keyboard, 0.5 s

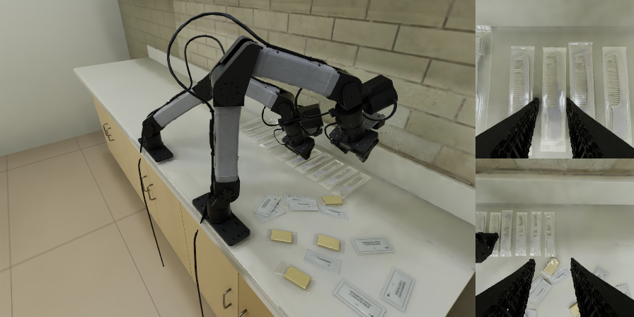R 330 404 626, 41 86 30, 60 0 -80, 55. L 245 542 837, 40 87 29, 58 0 -81, 43. Camera 562, 0 56 83, 100 0 0

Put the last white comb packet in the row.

R> d1 f2 w1 L> a30 r97 s25 i1 z27
